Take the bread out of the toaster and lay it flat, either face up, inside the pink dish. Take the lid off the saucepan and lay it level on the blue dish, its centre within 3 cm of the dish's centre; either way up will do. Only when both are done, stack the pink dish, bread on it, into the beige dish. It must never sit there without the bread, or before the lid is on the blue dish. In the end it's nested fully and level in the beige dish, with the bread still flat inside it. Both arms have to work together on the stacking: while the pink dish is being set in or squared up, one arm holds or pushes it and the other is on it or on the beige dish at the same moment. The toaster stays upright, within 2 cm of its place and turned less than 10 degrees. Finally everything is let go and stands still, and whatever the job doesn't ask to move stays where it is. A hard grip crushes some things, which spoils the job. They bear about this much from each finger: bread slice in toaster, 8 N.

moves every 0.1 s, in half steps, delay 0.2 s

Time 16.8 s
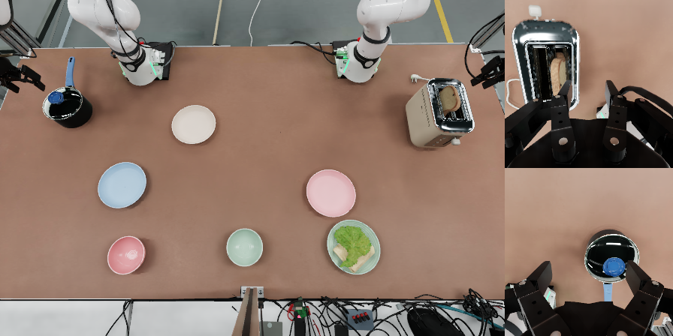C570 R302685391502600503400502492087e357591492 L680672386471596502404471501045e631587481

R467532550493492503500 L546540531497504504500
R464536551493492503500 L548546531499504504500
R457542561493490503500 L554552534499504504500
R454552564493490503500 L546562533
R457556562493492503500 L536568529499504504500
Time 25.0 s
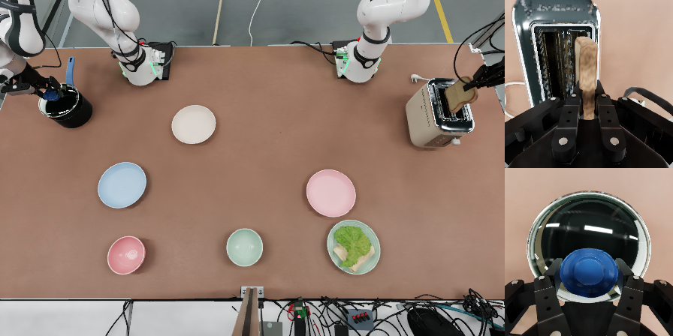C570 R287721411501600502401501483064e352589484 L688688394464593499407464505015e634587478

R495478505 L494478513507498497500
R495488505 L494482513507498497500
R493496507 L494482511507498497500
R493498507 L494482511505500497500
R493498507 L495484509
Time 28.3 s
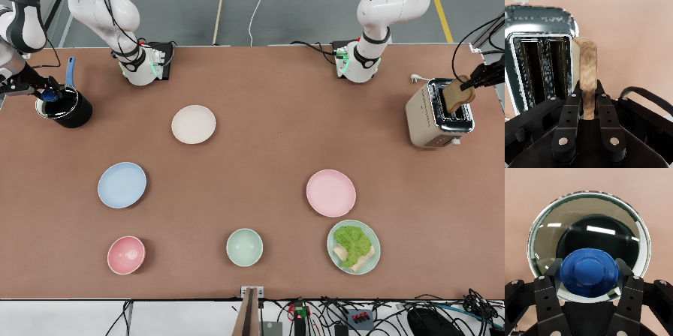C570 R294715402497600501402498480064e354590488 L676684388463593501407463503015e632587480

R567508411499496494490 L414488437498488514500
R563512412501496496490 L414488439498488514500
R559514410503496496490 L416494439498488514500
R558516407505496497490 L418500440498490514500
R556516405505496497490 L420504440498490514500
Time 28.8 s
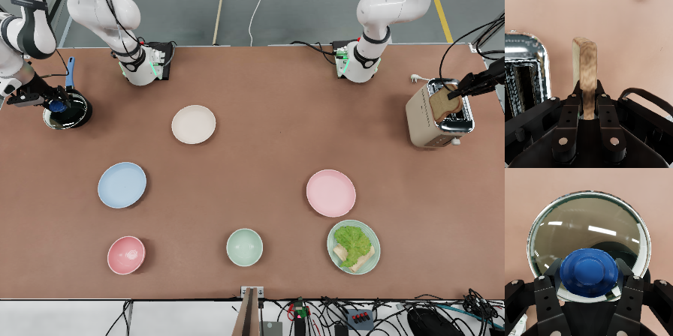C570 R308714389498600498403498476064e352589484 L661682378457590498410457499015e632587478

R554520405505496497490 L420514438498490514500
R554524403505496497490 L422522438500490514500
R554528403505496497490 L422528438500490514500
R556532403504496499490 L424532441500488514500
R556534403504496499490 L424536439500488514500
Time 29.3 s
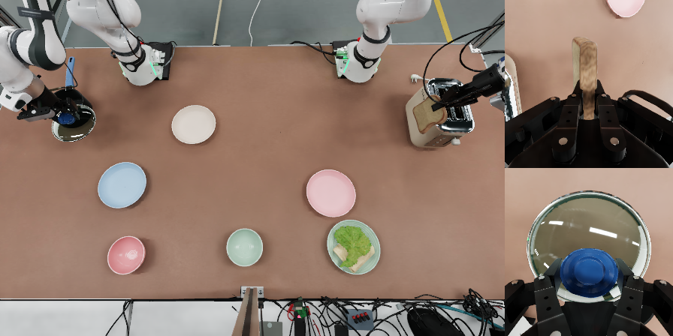C570 R320715374499600499404499471064e352588473 L644685366450587495413450496015e632586474

R558536403504496499490 L424536441500490514500
R539532425 L446524456501492510500
R539534425503498496490 L448526456501492510500
R544534421503498496490 L442526451500490512500
R553536413503496496490 L433530444500488514500
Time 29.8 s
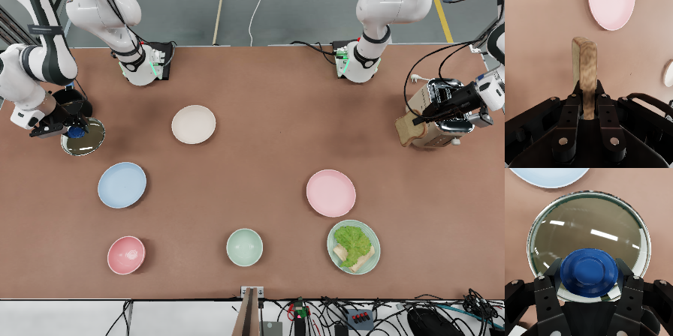C570 R330718362499600499405498468064e353587460 L632692358446584493416445494015e631586466

R543532427 L448524456501492510500
R545536424 L446528454501492510500
R548538418502498498490 L443526449499492510500
R557540409502496498490 L434530440498490512500
R545536426 L450522452499492510500
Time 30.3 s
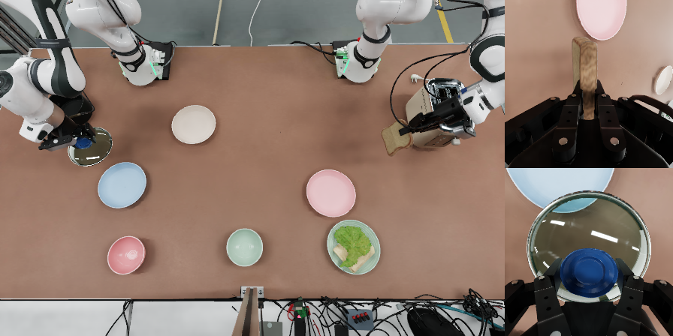C570 R337720353499600499406499465064e355588451 L623697352442581491419442491015e630586460

R547540424 L449526450499494510500
R550542420503498496490 L445526444499494510500
R557542411503496496490 L437528434496494512500
R545538428 L451522445497496510500
R547544428 L450526442497496510500
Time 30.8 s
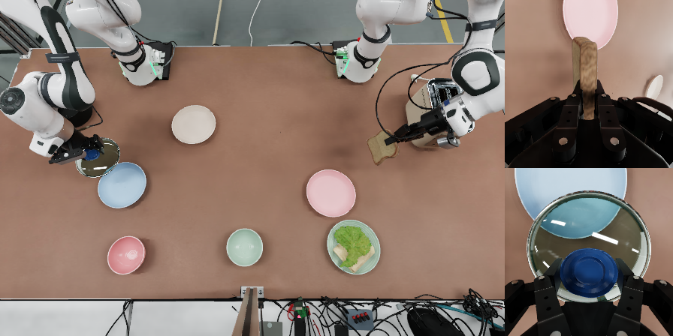C570 R347723340499600499408498462064e359591440 L610703344438578489423437487015e628587451

R549546428503498496490 L446528438497494510500
R556548421503498496490 L437532430494494511500
R546544436 L452524443495496509500
R538550443 L450528442495496509500
R533558450505500497490 L446528438495496509500
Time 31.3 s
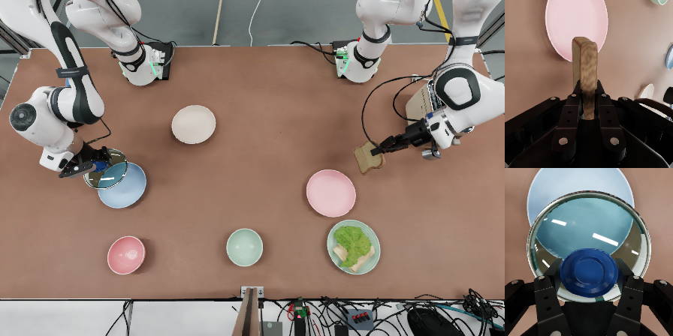C570 R354725331499600498409498459064e362594432 L600708337435575487426434485015e626589443

R533564452 L437530430494494511500
R526556459 L452524443495496509500
R521558467 L450528440495496507500
R516560474 L447530436495494509500
R513564478 L438532428494494511500
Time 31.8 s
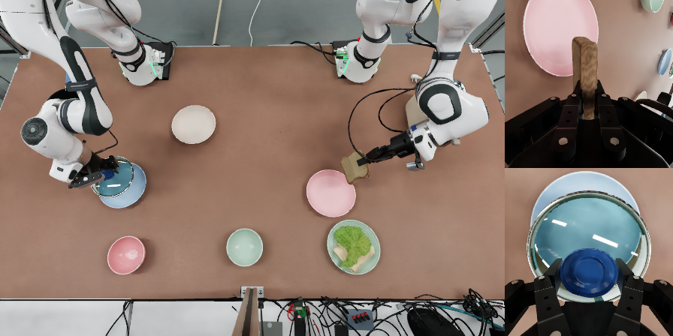C570 R358731326499600500409499459064e364597425 L590714330432572485430431484015e622593434

R511556481500500498490 L452526441495496509500
R511550481 L450530440495496507500
R510546483 L447532436495494509500
R510542483 L443534433495492509500
R508538485 L446542438495494509500
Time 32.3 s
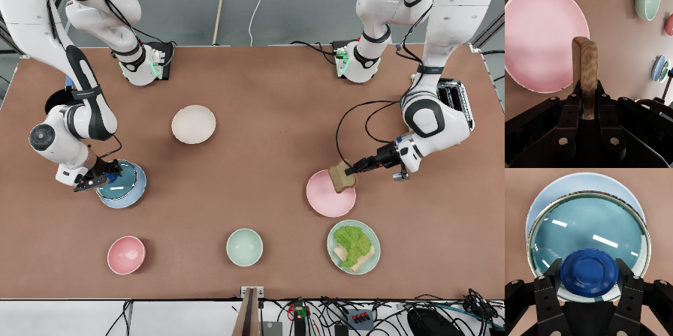C570 R359736325498600500409498458064e365599421 L579720322429568482434427482015e619598425

R508536485 L456546443495494507500
R508532485 L467544449495496507500
R508532485 L478534456495496505500
R508532485 L487528464493498503500
R508532485 L492522469493498503500
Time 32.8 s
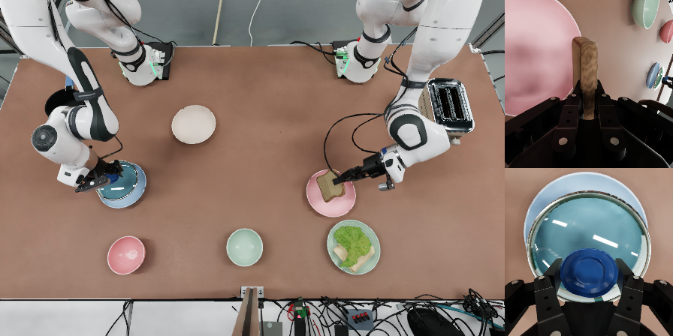C570 R359737325498600499409498459064e366600420 L571728317427566481437425480015e616603417

R506530487 L496518473493498503500
R503522490 L497518475493496503500
R501512494 L497518475493496503500
L497512477495498503500
R496494501 L497512477495498503500
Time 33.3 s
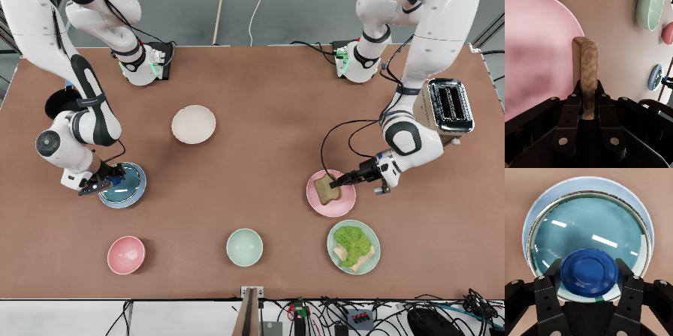C570 R360741323500600500409500459064e366602417 L571732316427566480437425480015e615606414

R495490503 L499512478493498503500
R497492506 L499510478493498503500
R499492508 L499506480493498503500
R501494508 L501502478495498503500
R501494508 L501498478495498503500
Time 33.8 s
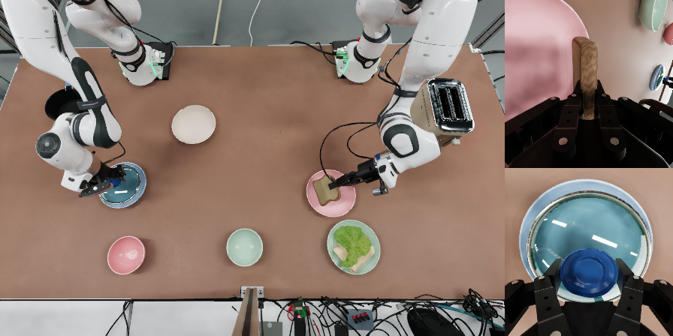C570 R360741322499600500409499459064e367603417 L570734316427566481437425481015e615607413

R501494508 L501498478495498503500
R501496508 L501498480495498503500
R501496510 L501500482
R501498510 L502500488
R501500508 L501500494
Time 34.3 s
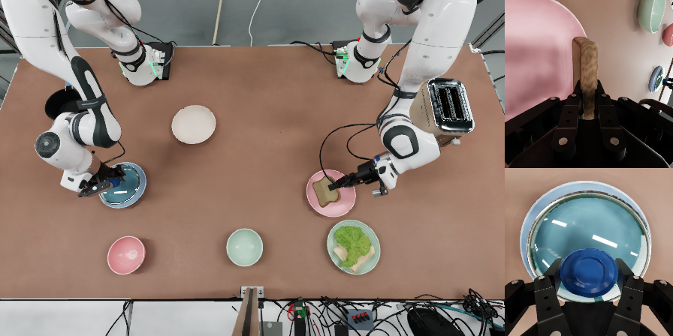C570 R360740322499600499409499459064e367602417 L570734313427565479438424481015e615608412

R501500504
hold
L497496504
L497496504
L499496504
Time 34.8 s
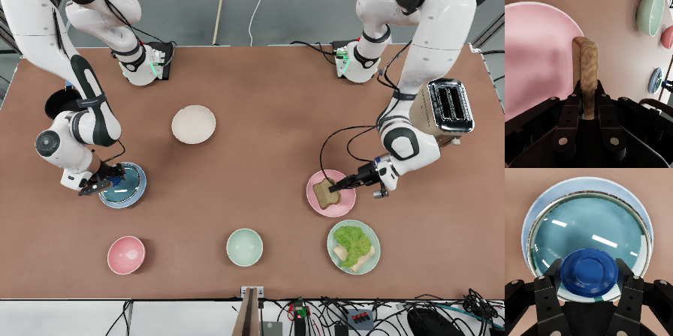C570 R360740323500600500409500459064e367602418 L571735313427565479438424481015e615608411

hold
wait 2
R500504500 L502502502500500500507
R498508498 L502506502500500500507
R498520498 L500516502500498500507
R498530498 L500526502
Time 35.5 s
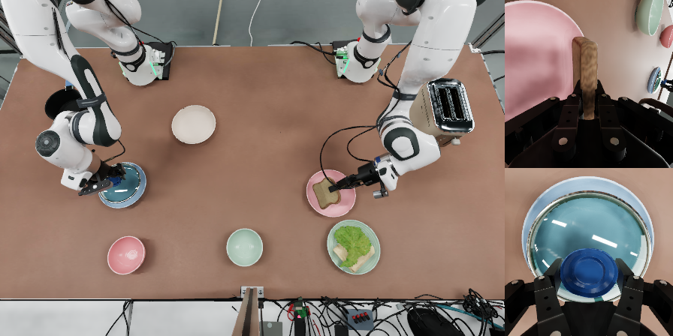C570 R360740323500600500409500459064e367602417 L570734313426564479439423482022e615609411

R498540498 L503538505
R499550494 L505546505
R499548490 L511544506
R500542488 L514540504
R502532486 L522534503500500498512
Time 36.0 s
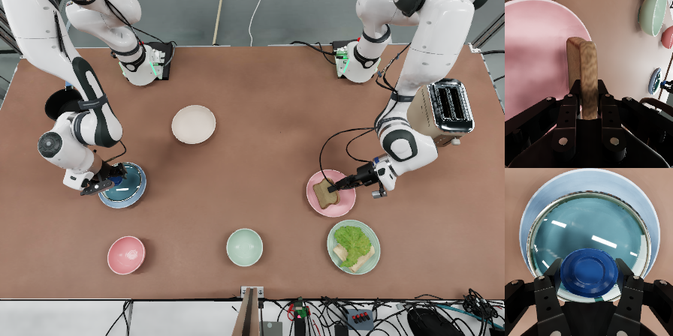C570 R360744325500600502409500459064e367603417 L571739314426564478439423481022e615610410

R502524484 L528528504500500498512
R502522484 L535524507500500500510
R502522486 L543522512
R500522488498500500524 L550522517
R497516492500500500524 L555522522
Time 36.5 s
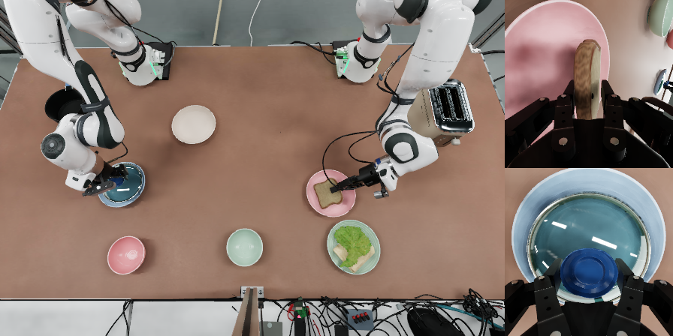C570 R360746324499600500409500459064e367604415 L577744314426564477439423482034e617612407

R497508492500500498524 L557512526
R497504495500500498517 L557504528
R499492496500500500505 L556492530503504492500
R500482498 L556482534506504487500
R504460501 L555474536509504477495
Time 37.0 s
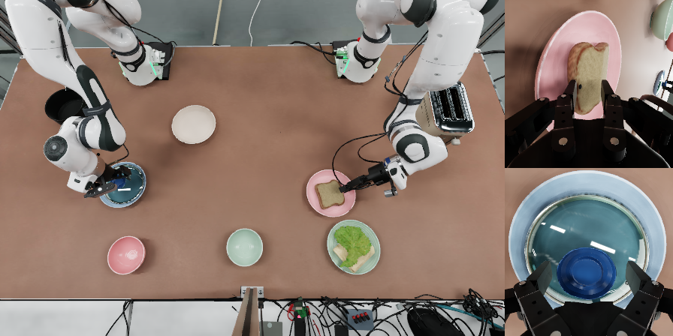C570 R360748323500600500409500459087e367605414 L588746315427564476439423482034e620611408

R503440505 L553470540513502467495
R509420520504498499500 L553474538516500456495
R515402535507498497500 L549478539520498448500
R528406557507498495500 L539482536517498452500
R540416576509496493500 L536484531514498458500
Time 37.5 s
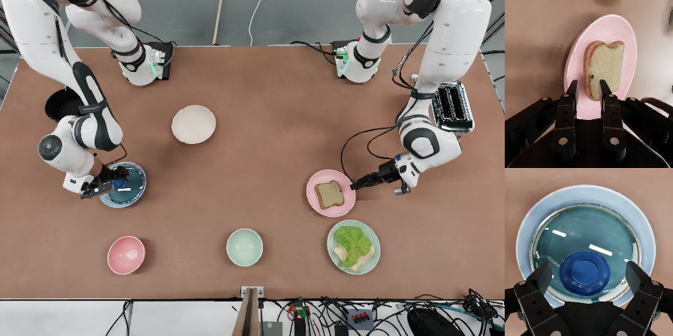C570 R361741321502600499409501459087e366603417 L597743318439577482426436479029e620608411

R543436583509496493500 L532490529511498465500
R551452596509496491500 L531492525510496473500
R556460603510496489500 L525494522507496479500
R561462608512496486500 L521494519507496483500
R546466589510496489500 L518492517506496487500
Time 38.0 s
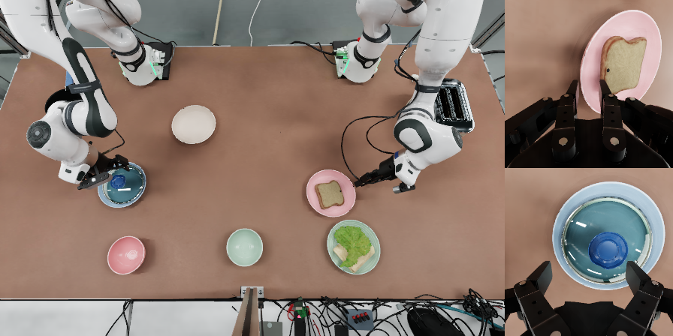C570 R369730331508600503410509457087e365596427 L601742321454588487415453476029e615604416

R546464589510496489460 L514490514504496488500
R549464592510496487460 L512490514503496490500
R558464601510494485460 L510490514503496490500
R546470585508496489460 L508490513503498492500
R548468590508496489473 L508490513501498492500
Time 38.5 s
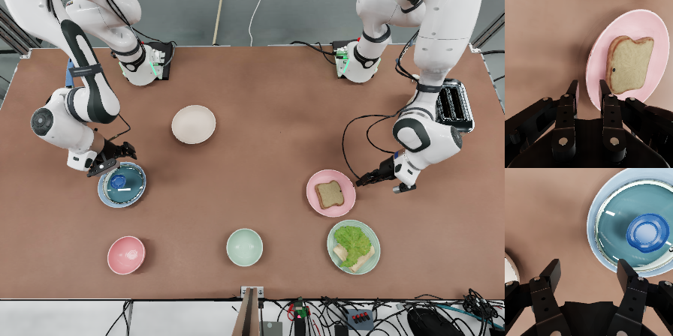C570 R379726342515598508413518455050e364592435 L602742321457589488414455475029e615604416

R551468594510496487484 L507490511501498494500
R558466603510496485500 L505492509
R544470585508496489500 L503494507
R546468589508496489500
R549468594508496487500
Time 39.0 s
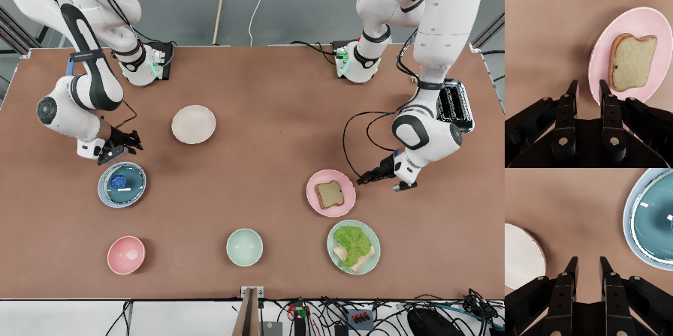C570 R387722353522597513415526454028e363590443 L603740323459591488413458474029e614603418

R556466603510494485500 L500504498
R544470587508496489500 L499504496
R544472589508496489500 L499504496
R549474594508496487500 L499504496
R549476594510496487500 L499504496
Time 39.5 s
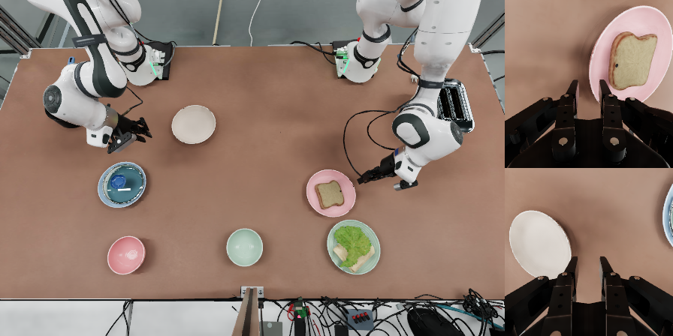C570 R395719363529594516418533453028e363588450 L603740323460591488413458474029e614602418

R546492589508496489500 L499504496
R537504580508496489500 L499504496
R527510568505496493500 L499504496
R515520551505498495500 L499504496
R509522536 L499504496
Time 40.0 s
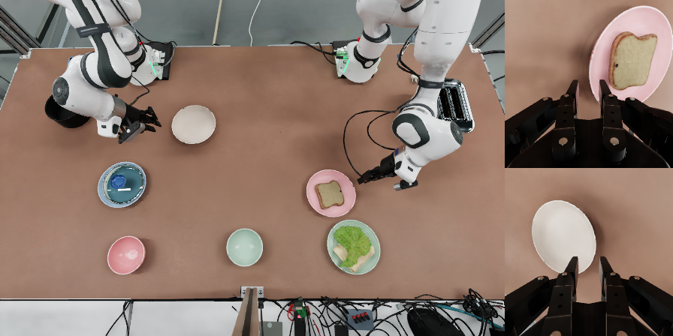C570 R404719375535591522422541452028e362587455 L603740323460591488413458474029e614602418

R506524527 L499504496
R503524523 L499504496
R503526519 L499502496
R504524517 L499502496
R506524517 L501502496
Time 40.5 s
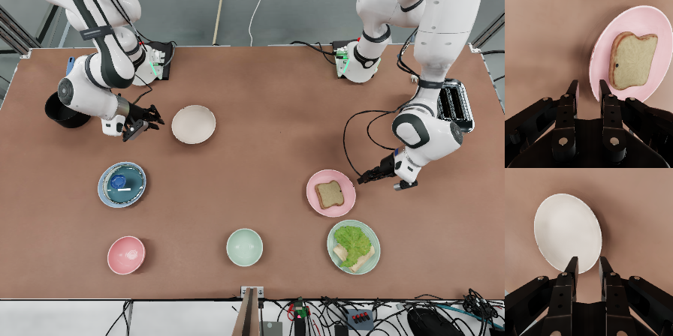C570 R404722377536591522423543452028e362587454 L603741323460591488413458474029e614602418

R506524517
R506524517
R504518517
R504514517
R504508517
